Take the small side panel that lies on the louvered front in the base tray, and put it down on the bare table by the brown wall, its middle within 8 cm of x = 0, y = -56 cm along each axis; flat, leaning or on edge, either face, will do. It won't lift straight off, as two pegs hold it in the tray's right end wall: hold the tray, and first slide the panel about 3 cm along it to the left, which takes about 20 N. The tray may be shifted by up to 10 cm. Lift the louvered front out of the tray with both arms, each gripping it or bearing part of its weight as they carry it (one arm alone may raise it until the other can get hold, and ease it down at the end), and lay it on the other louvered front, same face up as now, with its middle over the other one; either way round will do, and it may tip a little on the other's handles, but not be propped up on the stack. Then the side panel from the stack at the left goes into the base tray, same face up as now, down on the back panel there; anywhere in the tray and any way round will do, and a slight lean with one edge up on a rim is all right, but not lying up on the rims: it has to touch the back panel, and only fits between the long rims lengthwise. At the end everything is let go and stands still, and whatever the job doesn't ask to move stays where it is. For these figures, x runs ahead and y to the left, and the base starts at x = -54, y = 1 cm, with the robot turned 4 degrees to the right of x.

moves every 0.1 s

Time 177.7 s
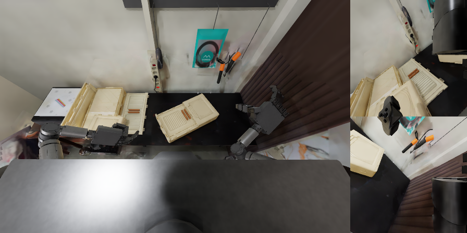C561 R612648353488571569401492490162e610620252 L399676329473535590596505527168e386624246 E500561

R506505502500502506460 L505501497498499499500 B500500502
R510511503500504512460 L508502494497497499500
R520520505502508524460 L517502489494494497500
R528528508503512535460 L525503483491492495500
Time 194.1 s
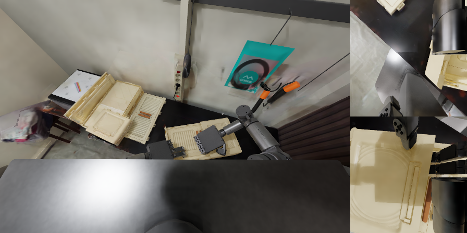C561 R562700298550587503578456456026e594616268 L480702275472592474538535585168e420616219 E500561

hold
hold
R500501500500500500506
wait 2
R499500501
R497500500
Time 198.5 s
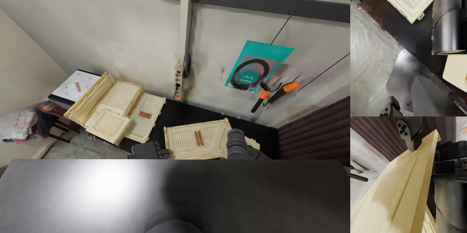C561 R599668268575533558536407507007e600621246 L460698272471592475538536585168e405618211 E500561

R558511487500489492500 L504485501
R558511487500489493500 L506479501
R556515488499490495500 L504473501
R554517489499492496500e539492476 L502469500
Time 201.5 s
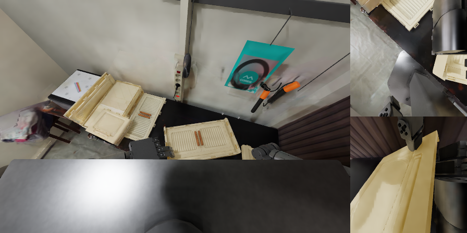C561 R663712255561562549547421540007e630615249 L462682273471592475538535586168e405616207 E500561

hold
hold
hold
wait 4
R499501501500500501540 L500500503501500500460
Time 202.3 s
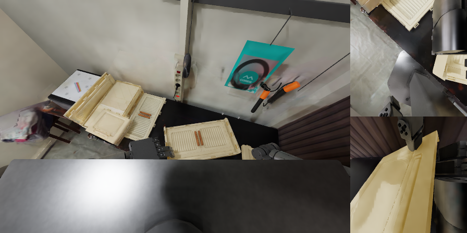C561 R663713255560562550547422540020e630615249 L462682273470592475538535586154e405616207 E500561

R499501501500500501540 L501500505501500500460
R500500501500500500514 L503501511501499500460
L504501516502499500460
R499500497 L504501518502499501470
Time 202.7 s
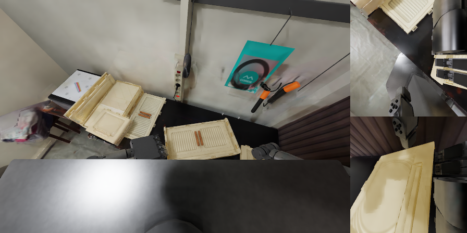C561 R662713255560563550548422540050e630615249 L463682277471593476537534586090e406617210 E500561

R498500495 L505501519502499501486
R496500490 L505501519
R495499485 L504501519502500501500
R493493486500498500500 L504501519
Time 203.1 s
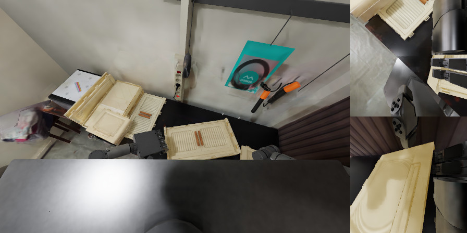C561 R660712252560562551548422540050e632615244 L465683286469593479536532588076e409619216 E500561

R491487489500496500500 L505501518502499500500
R488478494500492501500 L505501519502499501500
R485470498500489501500 L505501519502499501500
R482467502500487500500 L505501520
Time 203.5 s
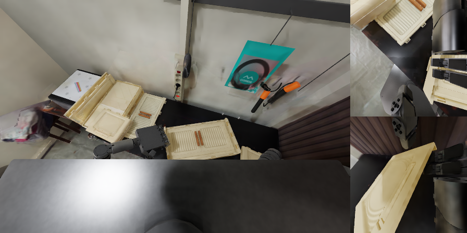C561 R654701250552562558542422546050e637613236 L467684294468593481534530589076e412620222 E500561

R479466507501486501500 L505501519502499501500
R473471517502484502500 L504501519
R469477525504483501500e489506496 L504501518502499501500
R461484536506481502500e482510503 L504500519
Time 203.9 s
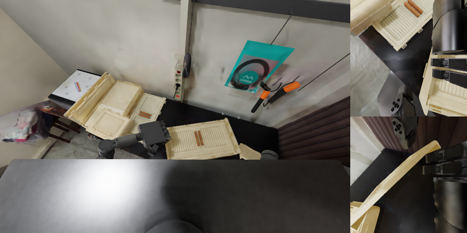C561 R643689258536560572530420552050e636613233 L469684302467593483533528590076e414620228 E500561

R456489542506479503500 L505500519501499500500
R454490544507478503500 L505501520502499501500
R453490546508479503500 L504501519
R454489545507479503500 L504500518502500501500
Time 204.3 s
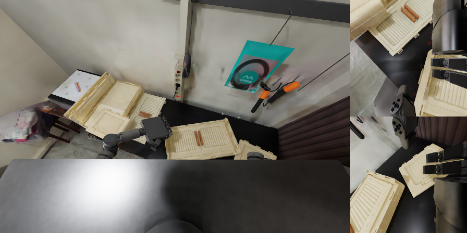C561 R623684277508553585516415551050e627617239 L471685310466593485531526591076e417620235 E500561

R453488545507479503500 L504501519503499501500
R453488544507480503500e479506517 L505501519
R453488544507480503500e479504517 L505500518501499500500
R452488542507480502500 L504500519502499501500
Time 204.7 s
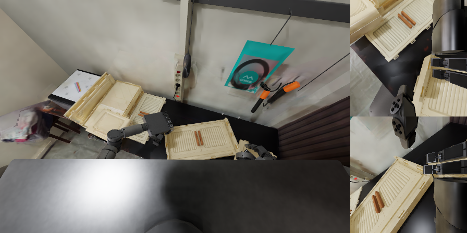C561 R602679296477543587505411545050e619618247 L472685318465593487530524592076e419619241 E500561

R451487542508480502500 L505501519502499501500
R450486541507481503500 L505500518
R451486540507481502500 L504500517502500501500e497499515
R450486540508481502500 L502500513e494500511
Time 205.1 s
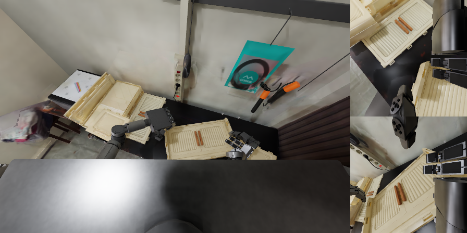C561 R580673314450533580496407536050e612617258 L474685325464593489529522593076e420619247 E500561

R450485539507480502500 L501501507
R449484538507480502500 L501500504
R449484537507481503500e486493518
R450485535507482502500e486493516
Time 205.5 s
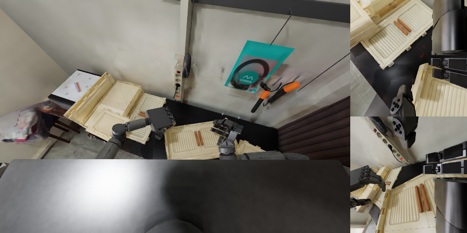C561 R558667330427523564491403524050e607614268 L474685327463592490529522593076e419618248 E500561

R453486533507483502500
R466489524505487502500 Le493502500
R480493516503493501500 Le492502500
R491497507501497500500
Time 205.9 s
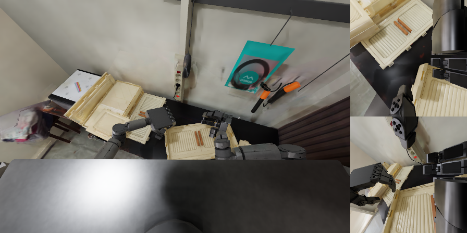C561 R545663339417517553490402516050e604611274 L474685327463593490529522593076e417619249 E500561

R499499502
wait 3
B500499494
B500499488
B500498483
B500498482
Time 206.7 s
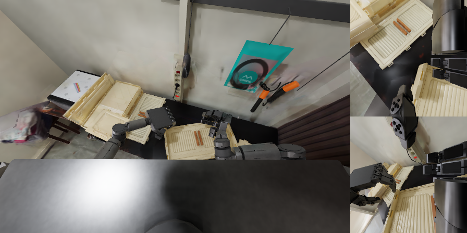C561 R544663339417517552490402516050e603610274 L474685327463592490529522593076e417619249 E500561

B500497479
B500497479
B500497478
B500498478
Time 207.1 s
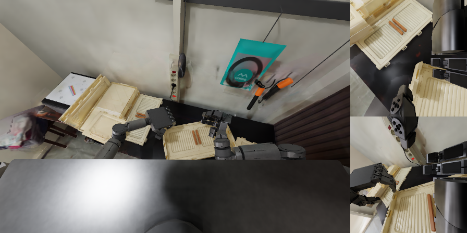C561 R544663339417517552490402516050e603610274 L474685327463592490529522593076e417619249 E500561

B500498478
B500497478
B500497478
B500497478
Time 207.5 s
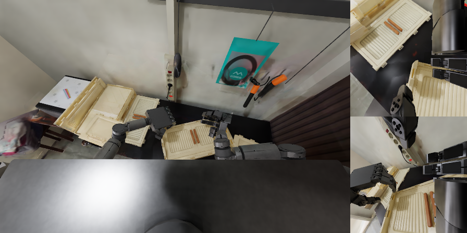C561 R544663339417517552490402516050e603610274 L474685327463592490529522593076e417619249 E500561

B500497478
B500498478
B500498478
B500498478
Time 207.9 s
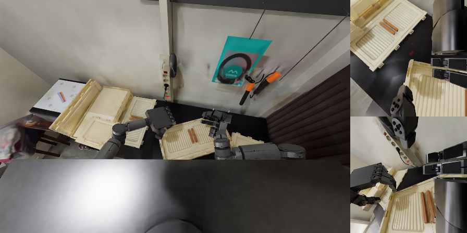C561 R544663339417517552490402516050e603610274 L474685327463592490529522593076e417619249 E500561

B500497478
B500497478
B500497478
B501497478
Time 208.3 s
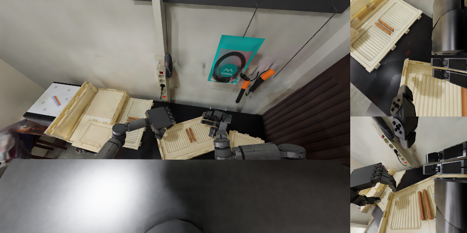C561 R544663339417517552490402516050e603610274 L474685327463592490529522593076e417619249 E500561

B501498478
B501498478
B500498478
B500497478
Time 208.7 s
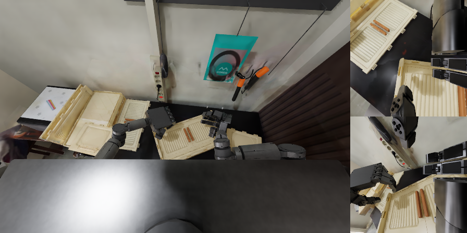C561 R544663339417517552490402516050e603610274 L474685327463592490529522593076e417619249 E500561

B500497478
B500497478
B500497478
B500498478
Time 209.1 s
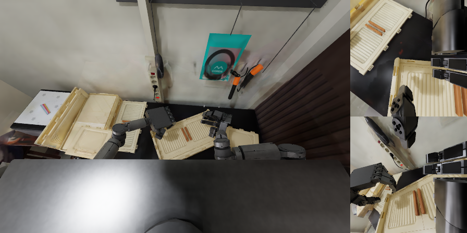C561 R544663339417517552490402516050e603610274 L474685327463592490529522593076e417619249 E500561

B500498478
B500498478
B500497478
B500497478
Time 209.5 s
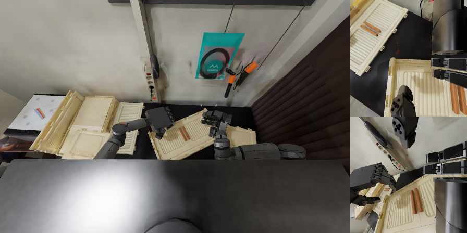C561 R544663339417517552490402516050e603610274 L474685327463592490529522593076e417619249 E500561

B500497478
B500498478
B500498478
B500498478
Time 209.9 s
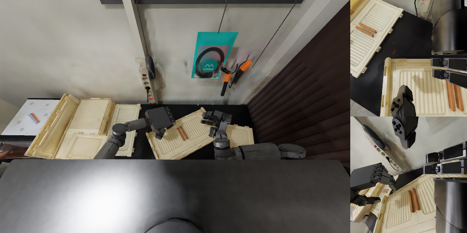C561 R544663339417517552490402516050e603610274 L474685327463592490529522593076e417619249 E500561

B500497478
B500497478
B500497478
B500497478
